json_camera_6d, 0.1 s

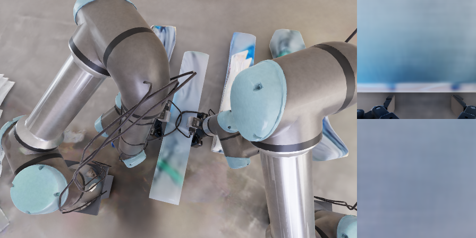R 63 59 949, -35 17 92, 21 -94 26, 88. L -55 35 958, 39 34 86, -22 94 -27, 87. Camera 937, -2 -28 -96
{"right": {"position": [0.063, 0.059, 0.949], "rotation": [-0.911, -0.288, -0.297, 0.213, -0.942, 0.259], "gripper": 0.088}, "left": {"position": [-0.055, 0.035, 0.958], "rotation": [0.894, 0.084, -0.440, -0.220, 0.938, -0.268], "gripper": 0.087}}

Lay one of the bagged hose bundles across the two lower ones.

{"right": {"position": [0.052, 0.058, 0.951], "rotation": [-0.911, -0.289, -0.294, 0.214, -0.941, 0.262], "gripper": 0.088}, "left": {"position": [-0.051, 0.036, 0.959], "rotation": [0.895, 0.084, -0.439, -0.221, 0.937, -0.270], "gripper": 0.088}}
